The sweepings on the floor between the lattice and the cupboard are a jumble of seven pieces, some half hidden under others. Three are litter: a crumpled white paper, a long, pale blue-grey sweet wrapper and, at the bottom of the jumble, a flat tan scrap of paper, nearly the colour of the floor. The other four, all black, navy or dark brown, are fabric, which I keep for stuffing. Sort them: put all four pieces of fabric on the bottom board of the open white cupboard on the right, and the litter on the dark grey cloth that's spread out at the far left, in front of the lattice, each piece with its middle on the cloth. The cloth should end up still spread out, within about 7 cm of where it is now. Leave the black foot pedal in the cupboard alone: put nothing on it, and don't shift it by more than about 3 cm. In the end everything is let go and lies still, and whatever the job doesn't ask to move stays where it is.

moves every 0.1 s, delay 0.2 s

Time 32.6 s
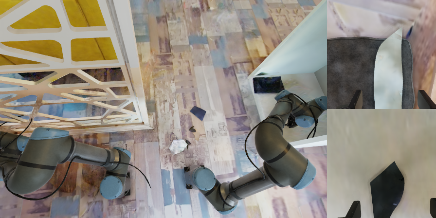C570 R714775336500600500509500400088 L277787280474596490464500593076

R487502512500494500500
R473504525500486500500
R458505538500478500500
R443507546500471500500
R429509551500465499500
R416510553500460499500
R405511552500456499500
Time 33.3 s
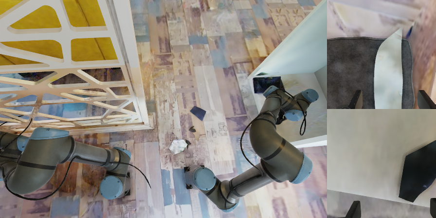C570 R693779352500600500542500409088 L277787280474596490464500593076

R397512548500453500500
R390514541501450500500
R386514532501448500500
R385515522500447500500
R387514512500447499500
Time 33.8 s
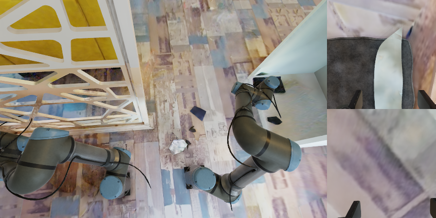C570 R647785370500600500593500462088 L277787280474596490464500593076

R391515503500448500500
R397514494501450500500
R407514488500453500500
R417512482500457500500
R429511480500461500500
